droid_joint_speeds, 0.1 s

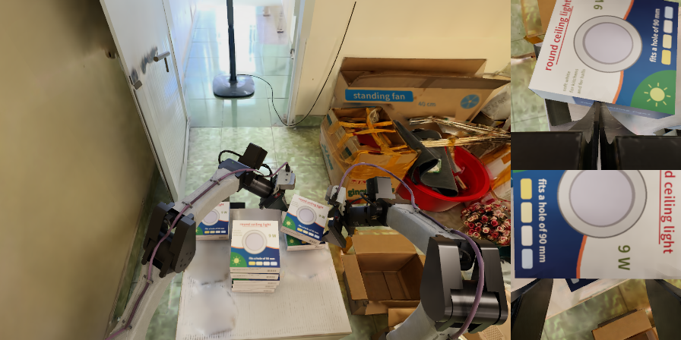R joints -4 98 61 -30 -50 -60, 360 -224 90, 30 75 -59, 92 -38 -2, 86. L joints -32 143 130 -45 56 53, 412 -97 116, -19 -86 -47, -98 22 1, 0. Camera -60 16 835, 66 -2 -75, -1 -100 2

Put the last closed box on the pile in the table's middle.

[0.01, -0.01, -0.05, 0.08, 0.00, 0.00, 0.00, -0.01, -0.03, -0.10, 0.09, 0.01, 0.00, 1.00]
